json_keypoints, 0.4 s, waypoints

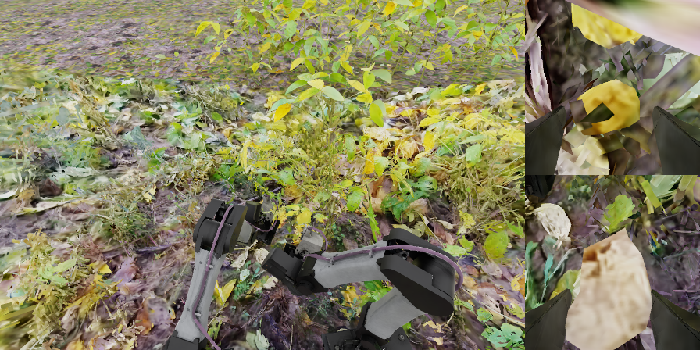R 234 -78 156, 74 -20 -64, -43 -88 -22, 58. L 471 -30 22, 57 -53 -63, -68 -73 0, 65. Camera -197 80 987, 71 -10 -69, -14 -99 0
{"right": {"points": [145.2, -53.2, 232.7, 250.9, -43.4, 164.5, 217.5, -111.9, 147.6]}, "left": {"points": [402.6, 33.6, 97.5, 441.5, -60.9, 21.6, 499.5, 1.5, 21.4]}}

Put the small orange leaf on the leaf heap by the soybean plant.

{"right": {"points": [146.2, -52.3, 230.3, 252.8, -48.9, 164.8, 221.9, -111.4, 150.1]}, "left": {"points": [339.0, 128.2, 163.7, 383.0, 39.0, 84.1, 433.3, 108.1, 80.4]}}
